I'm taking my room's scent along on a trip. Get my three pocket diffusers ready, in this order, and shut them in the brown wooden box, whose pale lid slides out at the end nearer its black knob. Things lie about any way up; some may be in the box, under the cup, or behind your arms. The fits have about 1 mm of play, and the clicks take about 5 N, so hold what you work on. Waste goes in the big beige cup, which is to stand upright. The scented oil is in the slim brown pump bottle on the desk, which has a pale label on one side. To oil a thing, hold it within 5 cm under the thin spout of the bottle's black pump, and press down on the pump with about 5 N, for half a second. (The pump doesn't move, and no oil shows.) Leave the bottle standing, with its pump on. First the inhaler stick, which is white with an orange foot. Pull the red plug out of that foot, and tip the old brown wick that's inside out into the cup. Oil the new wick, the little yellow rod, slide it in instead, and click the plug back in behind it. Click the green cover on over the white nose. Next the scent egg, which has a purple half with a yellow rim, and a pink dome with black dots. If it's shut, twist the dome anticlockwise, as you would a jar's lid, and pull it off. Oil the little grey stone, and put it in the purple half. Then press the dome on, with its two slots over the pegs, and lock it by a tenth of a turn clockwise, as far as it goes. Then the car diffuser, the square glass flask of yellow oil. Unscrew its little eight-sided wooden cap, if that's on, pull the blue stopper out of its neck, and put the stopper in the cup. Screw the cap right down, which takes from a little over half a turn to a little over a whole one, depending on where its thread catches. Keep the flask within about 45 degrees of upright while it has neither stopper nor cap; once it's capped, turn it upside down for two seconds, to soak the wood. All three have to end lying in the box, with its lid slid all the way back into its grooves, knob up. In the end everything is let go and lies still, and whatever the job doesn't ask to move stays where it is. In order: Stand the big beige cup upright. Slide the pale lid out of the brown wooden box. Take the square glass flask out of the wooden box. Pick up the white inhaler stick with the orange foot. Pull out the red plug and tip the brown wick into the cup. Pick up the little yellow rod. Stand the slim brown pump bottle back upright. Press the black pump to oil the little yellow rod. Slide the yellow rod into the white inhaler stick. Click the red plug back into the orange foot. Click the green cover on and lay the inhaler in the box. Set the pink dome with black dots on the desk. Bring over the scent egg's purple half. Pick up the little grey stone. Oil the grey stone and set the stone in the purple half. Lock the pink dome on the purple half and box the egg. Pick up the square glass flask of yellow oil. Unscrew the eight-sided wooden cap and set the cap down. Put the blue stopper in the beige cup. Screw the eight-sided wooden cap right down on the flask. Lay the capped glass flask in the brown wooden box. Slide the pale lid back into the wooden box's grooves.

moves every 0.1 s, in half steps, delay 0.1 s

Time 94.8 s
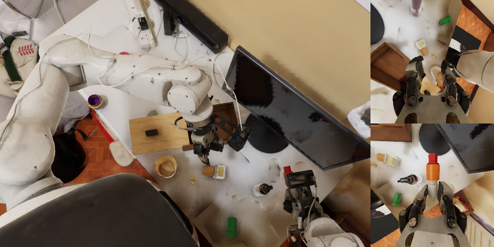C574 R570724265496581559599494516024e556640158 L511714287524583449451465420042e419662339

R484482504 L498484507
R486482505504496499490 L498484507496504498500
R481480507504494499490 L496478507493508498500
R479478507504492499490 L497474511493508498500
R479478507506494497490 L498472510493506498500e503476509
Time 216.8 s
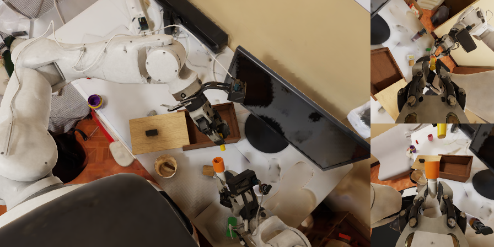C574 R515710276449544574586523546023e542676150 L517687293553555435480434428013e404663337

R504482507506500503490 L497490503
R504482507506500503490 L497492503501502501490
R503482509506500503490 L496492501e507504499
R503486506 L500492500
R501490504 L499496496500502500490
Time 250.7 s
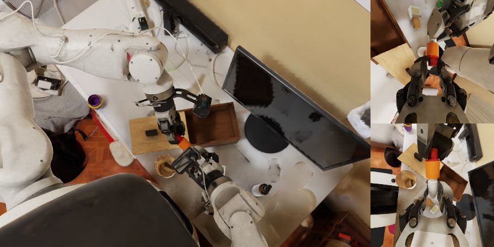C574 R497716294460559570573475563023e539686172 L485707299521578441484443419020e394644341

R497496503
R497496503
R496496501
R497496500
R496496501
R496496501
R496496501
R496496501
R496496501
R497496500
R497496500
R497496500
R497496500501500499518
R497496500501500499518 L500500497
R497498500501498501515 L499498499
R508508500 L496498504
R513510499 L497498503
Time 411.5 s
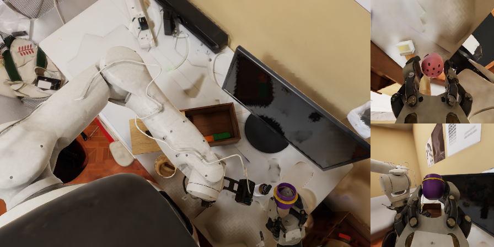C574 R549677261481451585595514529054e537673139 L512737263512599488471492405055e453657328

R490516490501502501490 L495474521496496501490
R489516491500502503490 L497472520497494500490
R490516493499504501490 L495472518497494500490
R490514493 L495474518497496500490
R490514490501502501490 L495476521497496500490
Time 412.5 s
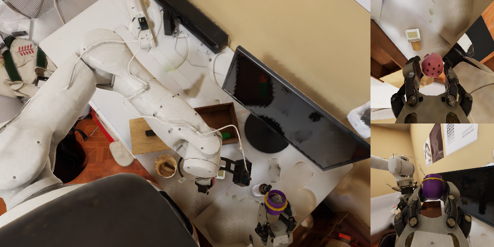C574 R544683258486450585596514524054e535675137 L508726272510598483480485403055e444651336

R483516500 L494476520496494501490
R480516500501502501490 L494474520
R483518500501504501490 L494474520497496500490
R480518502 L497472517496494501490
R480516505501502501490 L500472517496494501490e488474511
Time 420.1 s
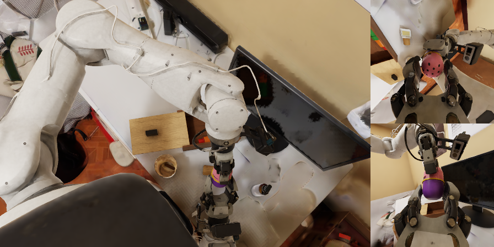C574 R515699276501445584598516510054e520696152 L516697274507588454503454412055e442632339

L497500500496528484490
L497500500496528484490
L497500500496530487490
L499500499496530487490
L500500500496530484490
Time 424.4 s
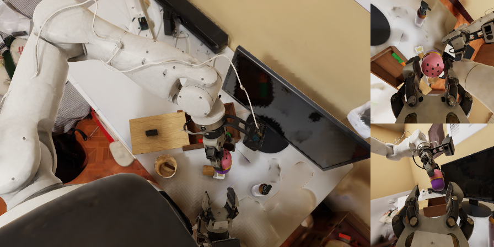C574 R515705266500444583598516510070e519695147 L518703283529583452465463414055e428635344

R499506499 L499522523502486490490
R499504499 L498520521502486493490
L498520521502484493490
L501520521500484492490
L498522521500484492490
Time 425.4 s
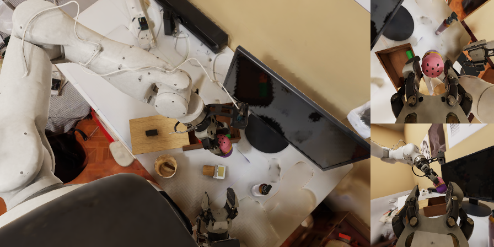C574 R515705265500445583598516510070e519695147 L520711296554577468485471405055e415639345

L500518520500484492490
L501518521502486490490
L499520523500486492490
L498522521502484493490
L498520521502484493490
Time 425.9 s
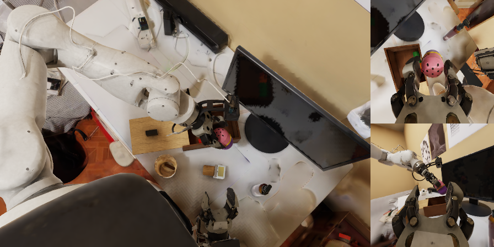C574 R515705265500445583598516510070e519695147 L521715302564573476495473404055e410642344

L498520518500484492490
L499522523500484492490
L497524520500486492490
L497522523502484493490
L498524524502482493490
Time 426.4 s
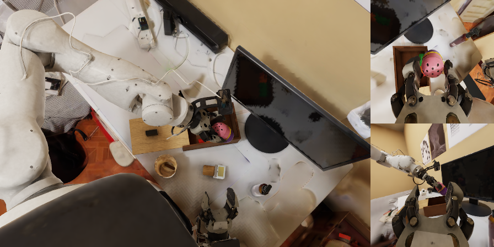C574 R515705265500445583598516510070e519695147 L521719309573567488508474404055e406646343

L499522523502484490490
L498524521500486492490
L498518513500492497490
L498514513500492497490
L503512514500490494490e494520494
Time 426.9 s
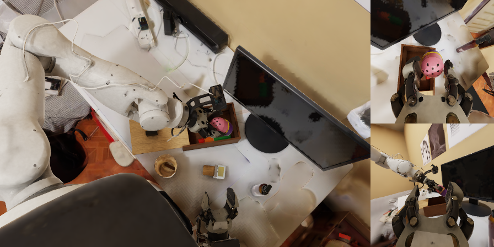C574 R515705265500445583598516510070e519695147 L522723314579562498518475405055e405649342

L501516516500488494490e494524494
L501514513500488494490
Re492504497 L501514510500490494490
Re492504497 L501512510500492494490
L500510508500494497490
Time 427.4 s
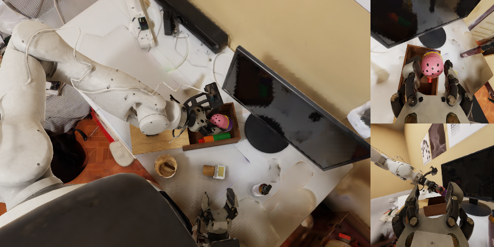C574 R515705265500445584598516510070e519695147 L522725318582557506525474407055e404653341

L501508507500494497490
L504508507502494496490
L501508507500494497490
L501508507500496497490
L501506507500496497490
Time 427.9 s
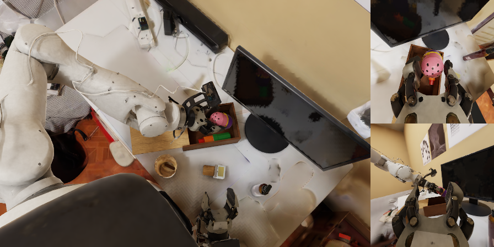C574 R515705265500445583598516510070e518695147 L522727320583555511529474408055e404654341

L501508507500494497490
L503508506500494497490
L503508506500494497490
L501508507500494497490
L501508507500494497490
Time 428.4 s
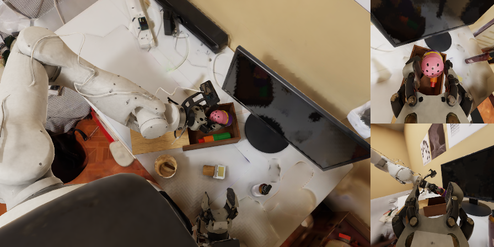C574 R515705265500445583598516510070e518695147 L522728323583553515533474409055e405656340

L501508507500494497490
L503506506499496496490
L501506501
hold
hold
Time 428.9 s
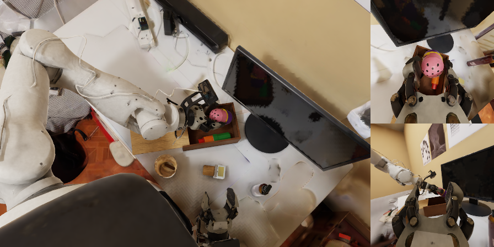C574 R515705265500445583598516510070e518695147 L522729324584551518536473410055e405658340

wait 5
L501510499
L501520499
L500528497
L499532499
L499532499
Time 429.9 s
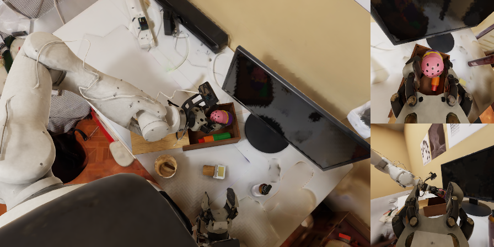C574 R515705265500445583598516510070e518695147 L523732324584551518536473411055e406660339

L497532500
L497522497
L497520497
L499520499
L497524500
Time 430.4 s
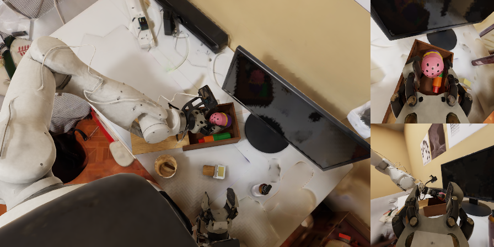C574 R515705265500445583598516510070e518695147 L523739324584551518536473411055e408663338

L497522500
L499518499
L499516499
L499516499
L499512499
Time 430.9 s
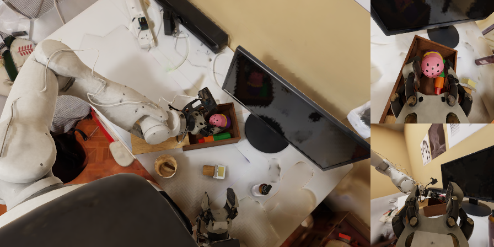C574 R515705265500445583598516510070e518695147 L523743324584551518536473411055e409665337

L499510499e497512494
L501510499e499512493
L501512499
L503510500
L503510500
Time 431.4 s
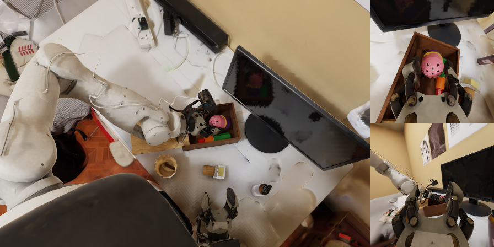C574 R515705265500445583598516510070e518695147 L523746324584551518536473411055e409667336

L503510500
L501506499
L503506500
L504508502
L506508500
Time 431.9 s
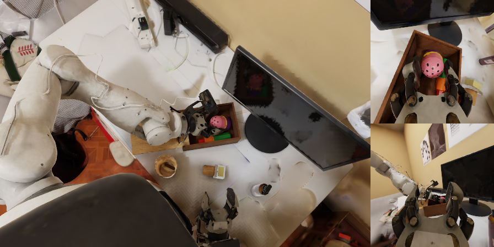C574 R515705265500445583598516510070e518695147 L524748324584551518536473411055e410668335

L506508500
L504506499
L500502500501500501514
L500500500501500501509
L500500500500500500508
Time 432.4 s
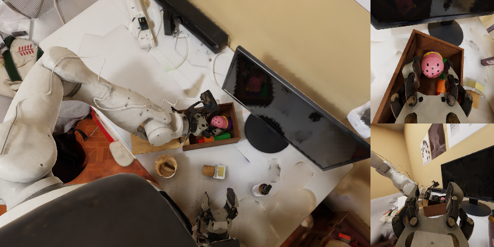C574 R515705265500445583598516510070e518695147 L525749324584551518536473411059e412669335

hold
hold
hold
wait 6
L499492499
L499486499
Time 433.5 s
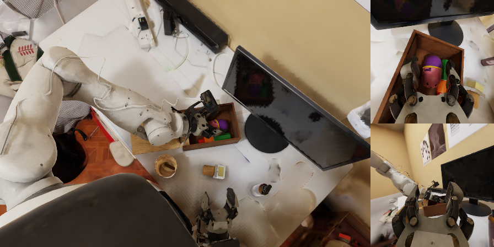C574 R515705265500445583598516510070e518695147 L525749324584551518536473411063e411669335

L500476500
L501468501
L503464503
L503470503
L501470504
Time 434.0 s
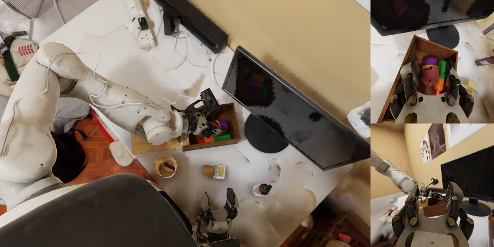C574 R515705265500445583598516510070e518695147 L525743323584551518535473411063e410666336

L501470504
L501466504
L501466504
L500466506
L500466506
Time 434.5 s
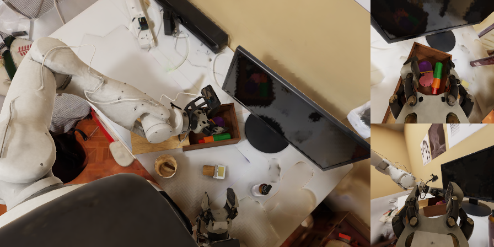C574 R515705265500445583598516510070e518695147 L525736323584551518535473411063e408663338

L501478504
L500478503506504503460
L496474504510508504460
L497468506508510503460e483484505
L491486503514518509468e486482505
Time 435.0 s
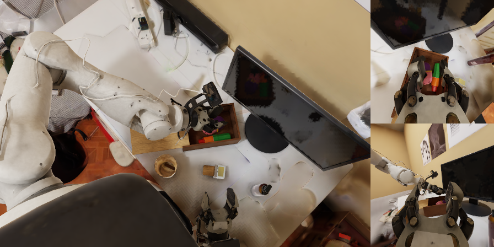C574 R515705265500445583598516510070e518695147 L525730323584552516532477408027e406659339

L489498500520524512480
L487504501522528512494
L489504503522528512500
L487506504524528513500
L487506507524528513500
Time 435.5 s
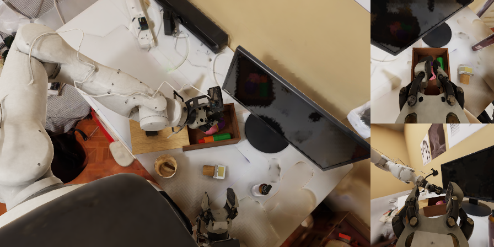C574 R515705265500445583598516510070e518695147 L522730321581558507513493401000e405654341

L487506507524526513500
L487506507524526513500
L489506505522528512500
L490506507522528512500
L489506508524526513500e501494501
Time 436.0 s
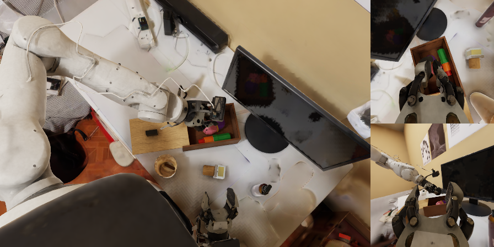C574 R515705265500445583598516510070e518695147 L519732320574567497482515403000e406649343

L489506505524526513500e501496501
L489506503521528513500
L489506503521528513500
L493504504522528512500
L493506501522528512500
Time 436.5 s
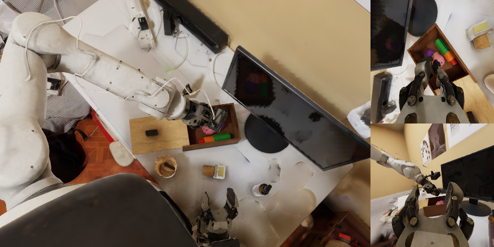C574 R515705265500445583598516510070e518695147 L515734320565576494458529414000e408647343

L490506501522528512500
L490506501522528512500
L490504501524528513500
L492504500524528513500
L492504500522530512500e514502500
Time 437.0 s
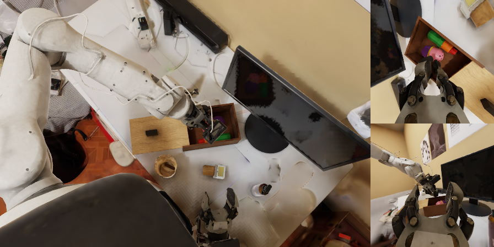C574 R515705265500445583598516510070e518695147 L512737319552585495432538438000e412644344

L492506500522530512500e513504499
L493508498521526510500
L492512497521526510500
L494518500513518507500
L499524501506508503500
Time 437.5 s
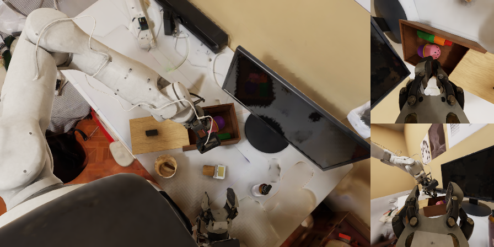C574 R515705265500445583598516510070e518695147 L509740319542591499415539465000e417645344

L498528504506504503500
L497526500
L497524500
L499526501
L497526500
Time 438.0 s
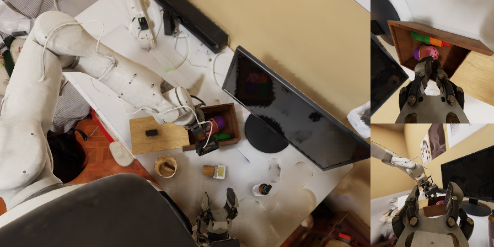C574 R515705265500445583598516510070e518695147 L509745319541591501413539469000e419647343

L500524500
L499520501
L499518501e499518496
L499518501e497518497
L500512500
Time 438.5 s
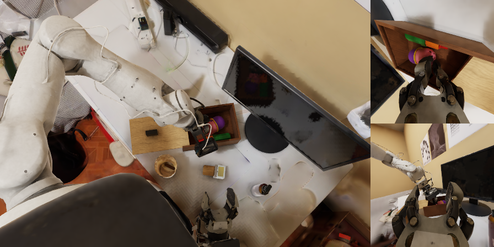C574 R515705265500445583598516510070e518695147 L508750319540592501413538469000e420649343

L503508500
L507508502
L507510502
L506510503
L504510502
